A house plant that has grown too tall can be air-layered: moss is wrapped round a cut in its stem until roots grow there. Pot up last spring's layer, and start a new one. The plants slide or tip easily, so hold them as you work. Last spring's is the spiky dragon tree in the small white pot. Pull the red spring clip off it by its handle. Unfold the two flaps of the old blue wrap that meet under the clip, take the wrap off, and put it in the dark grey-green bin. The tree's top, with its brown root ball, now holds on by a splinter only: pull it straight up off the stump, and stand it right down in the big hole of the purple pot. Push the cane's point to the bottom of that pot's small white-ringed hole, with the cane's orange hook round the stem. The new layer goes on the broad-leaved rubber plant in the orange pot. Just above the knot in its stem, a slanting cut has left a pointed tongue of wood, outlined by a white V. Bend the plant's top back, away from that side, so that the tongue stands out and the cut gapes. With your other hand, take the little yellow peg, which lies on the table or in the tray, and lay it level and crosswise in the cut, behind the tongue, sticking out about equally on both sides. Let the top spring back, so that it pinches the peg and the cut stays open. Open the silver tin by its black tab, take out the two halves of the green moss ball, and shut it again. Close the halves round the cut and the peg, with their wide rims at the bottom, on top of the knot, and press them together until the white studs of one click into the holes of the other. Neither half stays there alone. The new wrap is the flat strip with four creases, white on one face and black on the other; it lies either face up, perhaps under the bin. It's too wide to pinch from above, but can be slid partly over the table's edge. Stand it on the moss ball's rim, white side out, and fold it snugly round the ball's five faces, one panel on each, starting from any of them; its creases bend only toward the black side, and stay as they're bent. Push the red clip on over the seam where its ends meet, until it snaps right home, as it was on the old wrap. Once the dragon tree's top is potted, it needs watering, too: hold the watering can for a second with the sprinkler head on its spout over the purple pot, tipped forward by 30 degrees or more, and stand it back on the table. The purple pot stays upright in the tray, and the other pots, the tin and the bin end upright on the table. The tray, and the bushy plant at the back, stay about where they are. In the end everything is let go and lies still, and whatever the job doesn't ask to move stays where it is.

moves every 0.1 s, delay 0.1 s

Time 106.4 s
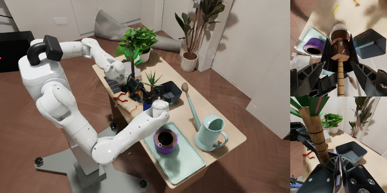C548 R515720449498547588600500503003e452702351 L499722445566574488518500598068e408681517

L499501501
L499501501
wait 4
R502500500
R504500500
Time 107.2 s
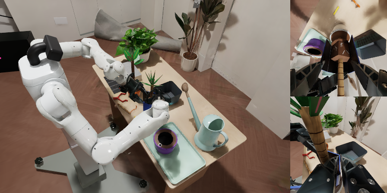C548 R516720449498547588600500502003e452702351 L499723445566574488518500598070e408682517

R510499500
R515498501
R522497501
R526496501
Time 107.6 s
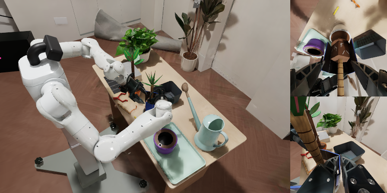C548 R521720449497547588600501503003e456700355 L499723446566574488518500598070e408682517

R532496501 L497496501
R535495502 L493492502
R535492505503503500498 L489486502499499500500
R535489509504506500498 L486483502497498500500
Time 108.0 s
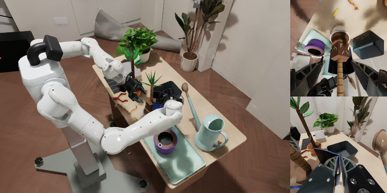C548 R535719449499546589600501501003e462697362 L496720446565575488517500598070e406682519

R529491514506510502498 L489489501492495499500
R523490519509513503498 L493497502488492499500
R510494521510513505498 L494505502486491499495
R500499522509513507498 L496506501485490499495
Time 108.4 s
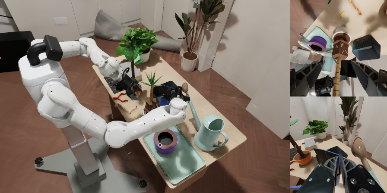C548 R545715456514537592598505483003e462698369 L493718447568571484507516599069e402685521

R493502523509513508498 L497508501485490499493
R489503524509513508498 L498507501484490499495
R488506524509513509498 L497508502484489499493
R490507525509513509498 L497507502485489499495
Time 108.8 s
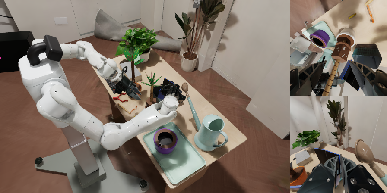C548 R544716465530528591591519464003e455708374 L492721448572566479492538592060e395692522

R496510525509513509498 L496508501485490499493
R501511525509512510498 L497507501485490499495
R506513522510512509498e486511525 L497508501484489499495
R510513518510512508498 L498507501484489499500
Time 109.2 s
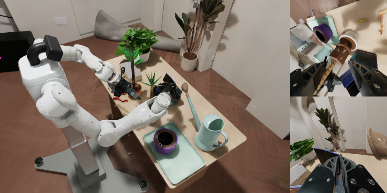C548 R545719473543522588581534452003e448715381 L491724449576561477480555581053e388697522

R501509506508507504498 L497508502485490500500
R493499497508503501498 L497507502485490499500
R493499489502500497498 L497508502484489499500
R494501489498498493498 L497508502484489499500
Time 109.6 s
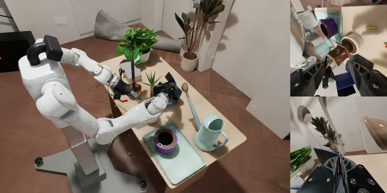C548 R545721474549514586576542450003e444718385 L490728450581553477468574559051e380704520

R500510497491496492498 L497507502485490499500
R503520507487494493498 L497507502486491499500
R505520513485493493498 L498505501490493500500
R506520515484493493498 L499504501494495500500
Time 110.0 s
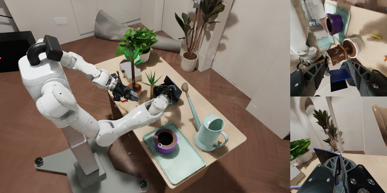C548 R545727475545521586582527450003e446716383 L489730450585548478463583541051e375709517

R506519517485492494498 L501500500497498499500
R507519517485492495498
R506509510491496497498
R505507509493497497498
